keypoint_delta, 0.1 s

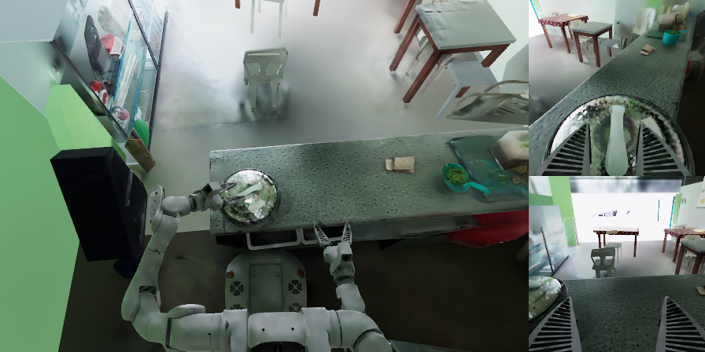R 285 1117 321, -3 36 93, 100 0 3, 119. L -105 1167 486, 68 57 46, 55 1 -83, 65. Camera 1450, 1 90 43, 100 -1 0

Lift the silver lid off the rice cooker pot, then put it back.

L501501499503499494498501502
